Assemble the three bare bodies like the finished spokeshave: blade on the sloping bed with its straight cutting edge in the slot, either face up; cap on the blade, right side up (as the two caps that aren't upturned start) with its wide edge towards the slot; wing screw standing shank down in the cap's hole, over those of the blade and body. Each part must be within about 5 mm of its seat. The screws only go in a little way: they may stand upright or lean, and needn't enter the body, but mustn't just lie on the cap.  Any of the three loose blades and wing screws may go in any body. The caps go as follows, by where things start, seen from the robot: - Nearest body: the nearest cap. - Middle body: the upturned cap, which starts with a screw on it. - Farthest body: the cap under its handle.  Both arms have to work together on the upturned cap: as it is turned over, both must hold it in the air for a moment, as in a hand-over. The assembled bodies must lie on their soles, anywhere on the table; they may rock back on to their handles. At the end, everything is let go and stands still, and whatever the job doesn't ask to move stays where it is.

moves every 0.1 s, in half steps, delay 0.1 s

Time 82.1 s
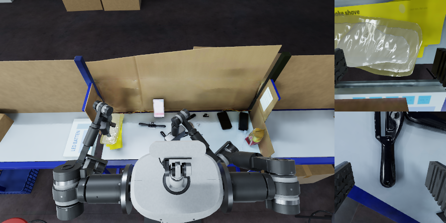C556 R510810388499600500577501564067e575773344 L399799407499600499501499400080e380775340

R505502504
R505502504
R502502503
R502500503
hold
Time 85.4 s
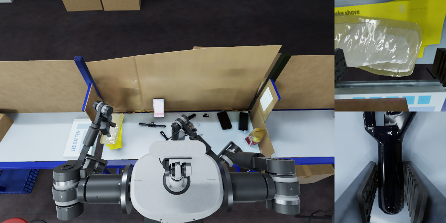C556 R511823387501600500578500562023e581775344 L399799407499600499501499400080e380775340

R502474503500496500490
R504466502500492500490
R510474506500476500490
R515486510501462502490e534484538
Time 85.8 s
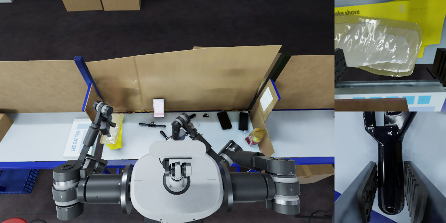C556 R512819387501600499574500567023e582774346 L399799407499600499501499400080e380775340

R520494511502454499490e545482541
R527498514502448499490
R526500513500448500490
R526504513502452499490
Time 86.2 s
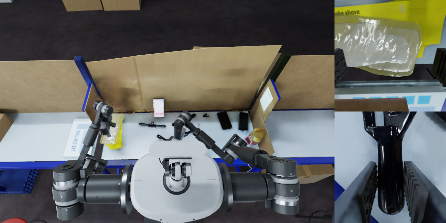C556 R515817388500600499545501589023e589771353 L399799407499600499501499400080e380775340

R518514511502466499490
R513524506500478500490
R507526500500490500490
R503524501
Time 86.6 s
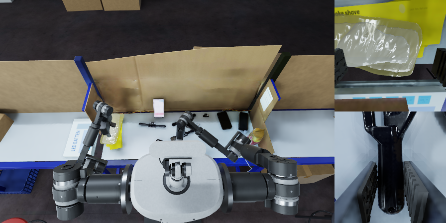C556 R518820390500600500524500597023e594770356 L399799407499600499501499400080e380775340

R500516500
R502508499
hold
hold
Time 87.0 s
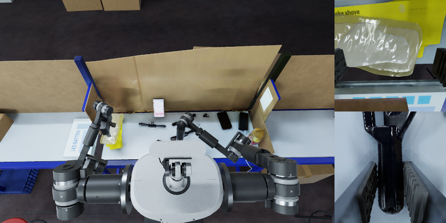C556 R518823390500600500524500597023e595771355 L399799407499600499501499400080e380775340

hold
hold
R498500501500500500520
R498498501500500500520
R496494500500498500514
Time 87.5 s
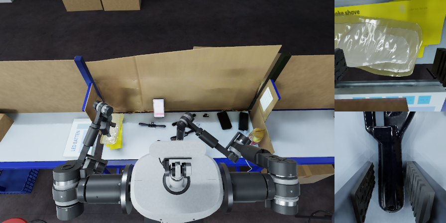C556 R518823390500600500524500597035e595771355 L399799407499600499501499400080e380775340

R496494500
R497474502
R497454499
R497450502
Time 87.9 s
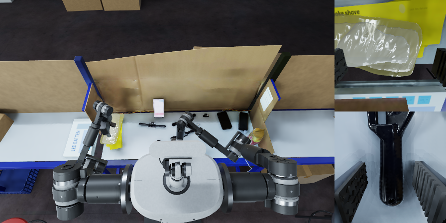C556 R519820389501600500523500597042e594770356 L399799407499600499501499400080e380775340

R497456502
R497474502
R499492503
hold
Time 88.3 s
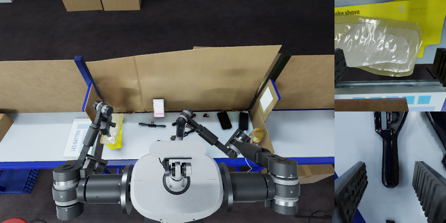C556 R518813390500600500523500597042e593768358 L399799407499600499501499400080e380775340

hold
hold
R510498513500492500523
R521498525500484500523
R548494555500468500509
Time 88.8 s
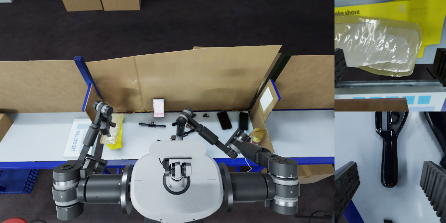C556 R519813391500600500518500598061e595767360 L399799407499600499501499400080e380775340

R570490580500454500500
R586486600502448499500
R590486607502442499500
R573496589502454499500
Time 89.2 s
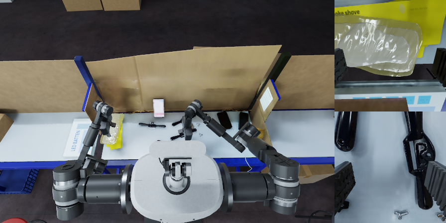C556 R532811406499600499480501598065e606760368 L399799407499600499501499400080e380775340

R554506568501468497500
R527512535501482497500
R510516513
R502510503
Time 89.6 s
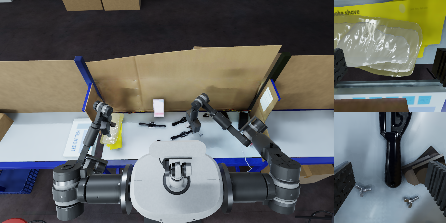C556 R540812418500600500461500592065e612754373 L399799407499600499501499400080e380775340

R500504500
hold
hold
R497508499500500500470
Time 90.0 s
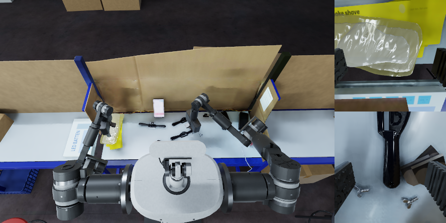C556 R540813419500600500461500592065e612754373 L399799407499600499501499400080e380775340

R496518498500500500470
R494532497500500500485
R490544494
R489542493
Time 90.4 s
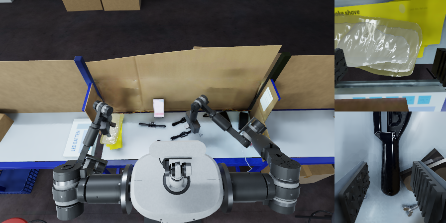C556 R540817419500600501461499592038e611755372 L399799407499600499501499400080e380775340

R490536494
R493524495
R495514496
R497506499
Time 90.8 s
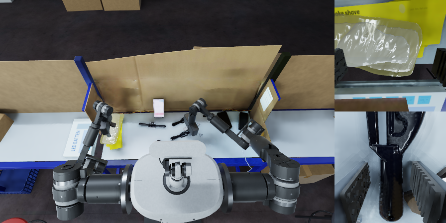C556 R538824418500600500461500592037e610757370 L399799407499600499501499400080e380775340

hold
hold
hold
R500500500500500500463
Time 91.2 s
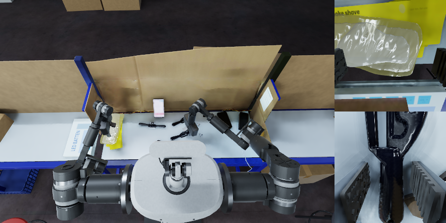C556 R538824418500600500461500592037e609758370 L399799407499600499501499400080e380775340

R500500500500500500463
R500500500500500500480
R500500500500500500481
R500500500500500500481
R500500500500500500481
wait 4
R500492500
R500486500
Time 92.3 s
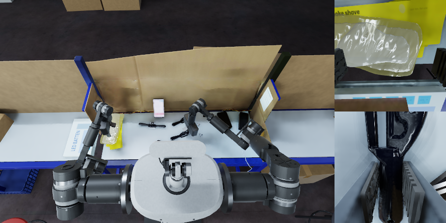C556 R538824418500600500461500592020e609757370 L399799407499600499501499400080e380775340

R496476500
R491468501501502502490
R468474498501508502490
R449482495500510500490
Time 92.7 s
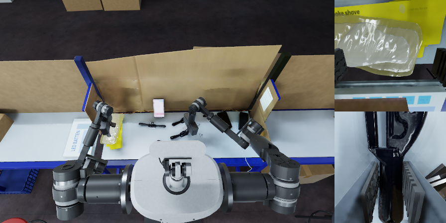C556 R536820417500600500462500593020e608757371 L399799407499600499501499400080e380775340

R431492494498510501490
R426500492499512503490
R445512493501508502490
R465522492500504500490
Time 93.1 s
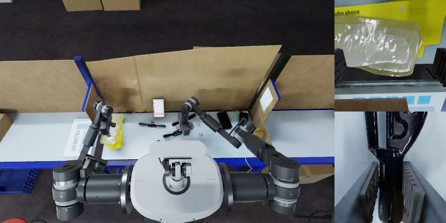C556 R524819416499600500470500595020e598756371 L399799407499600499501499400080e380775340

R484524496
R495522499
R499514498
R501508497
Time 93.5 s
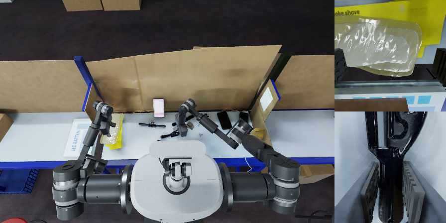C556 R521823416499600500472500596020e594756370 L399799407499600499501499400080e380775340

hold
hold
hold
hold
R501498502500500500523
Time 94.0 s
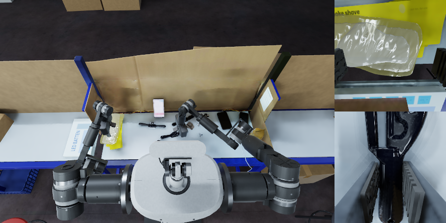C556 R521824416499600500472500596020e594756370 L399799407499600499501499400080e380775340

R499498503500500500523
R499496503500500500515
R502496503
R502476503
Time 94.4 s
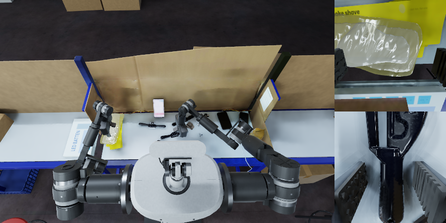C556 R521824416500600500471500596042e594756370 L399799407499600499501499400080e380775340

R501454502
R499450503
R500456504
R499476503
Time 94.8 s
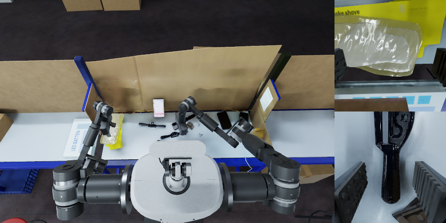C556 R521816416500600500471500596042e594754371 L399799407499600499501499400080e380775340

R499492503
hold
hold
hold
R499500503500512500523
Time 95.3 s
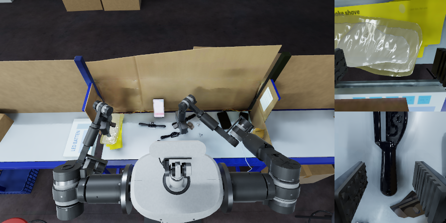C556 R521813417500600500471500596042e594753372 L399799407499600499501499400080e380775340

R499498505500522500523
R498498508500544500509
R497496511500562500500
R495496515498576501500
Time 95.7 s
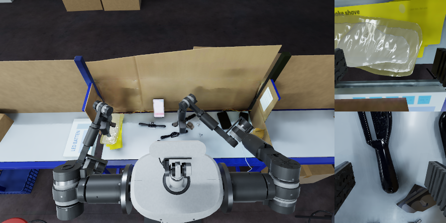C556 R521813419500600501497499600065e593754371 L399799407499600499501499400080e380775340

R492494518498588501500
R492494518501592502500
R491494517501590502500
R493494516498590501500
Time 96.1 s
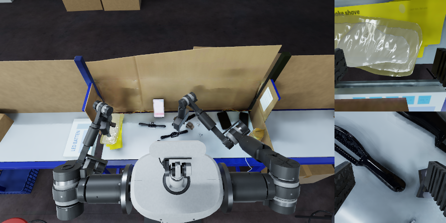C556 R521812423500600501560499580065e587755369 L399799407499600499501499400080e380775340

R494494517498592501500
R492494518499592503500
R491494517499590503500
R493494516498590501500
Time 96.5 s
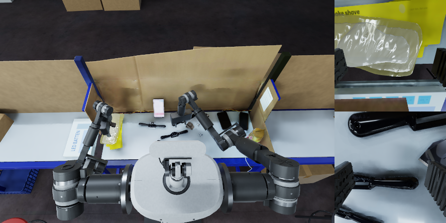C556 R521810427500600501598500522065e580756366 L399799407499600499501499400080e380775340

R494492517498592501500
R492492518499592503500
R492494518501590502500
R491498517500586500500e481484504
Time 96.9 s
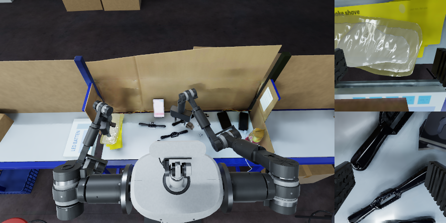C556 R521809432500600501588500453065e573754365 L399799407499600499501499400080e380775340

R490500515498582501500e486480508
R497506518500560500500
R492514514501542502500
R491516508498524501500
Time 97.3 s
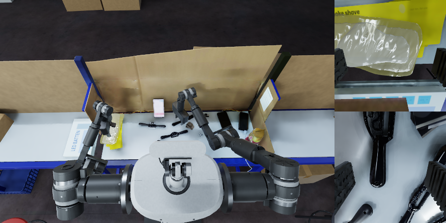C556 R520811435500600500552500414065e569752365 L399799407499600499501499400080e380775340

R492516502498508501500e509490511
R497508502e513494511
R505500504
hold
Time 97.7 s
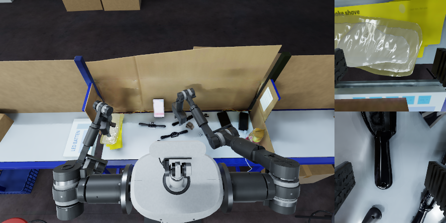C556 R518813435499600500545500411065e569750366 L399799407499600499501499400080e380775340

hold
hold
R498508501500500500470
R497516502500498500470
R495530503500498500485
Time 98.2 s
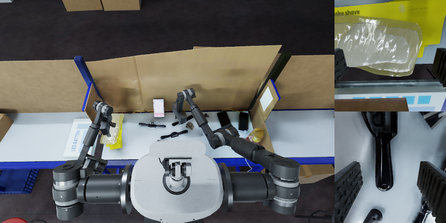C556 R518814435499600500545500411046e569750367 L399799407499600499501499400080e380775340

R492542507
R494538506e505484513
R495530503e507482517
R501518506
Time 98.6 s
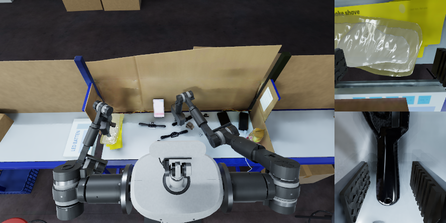C556 R516822436499600500546500411038e569748368 L399799407499600499501499400080e380775340

R499510503
R498504501
hold
hold
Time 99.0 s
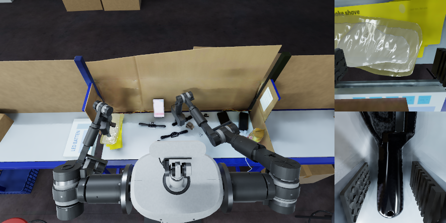C556 R517824437500600500546500411037e569747369 L399799407499600499501499400080e380775340

hold
R500500500500498500463
R500500500500498500463
R500500500500500500479
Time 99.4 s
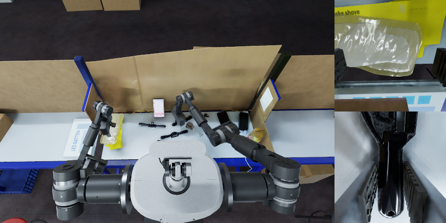C556 R517824437500600500546500411022e569747369 L399799407499600499501499400080e380775340

R500500500500500500479
R500500500500500500479
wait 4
R501492502
R503486501
R508476493500506500490
R512470484499510498490
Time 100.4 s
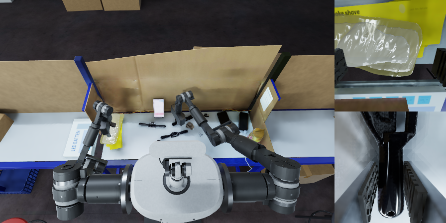C556 R517821437500600500546500411022e570748368 L399799407499600499501499400080e380775340

R520482463501522497490
R525492444502534499490e545568467
R532504428500538500490e554576457
R540506426502540499490
